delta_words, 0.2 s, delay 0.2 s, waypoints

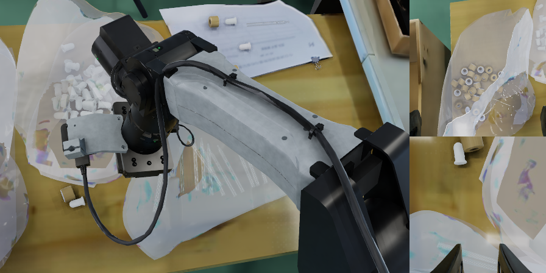R 0 625 272, -18 98 -4, -24 0 97, 29. L -319 394 242, -4 87 49, 100 0 8, 98. Camera 707, 16 88 46, 98 -18 0

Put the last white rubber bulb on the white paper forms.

R left 58 down 21 near 33 cw 4 tipleft 1 close 1 L right 0 tipaway 0 open 1
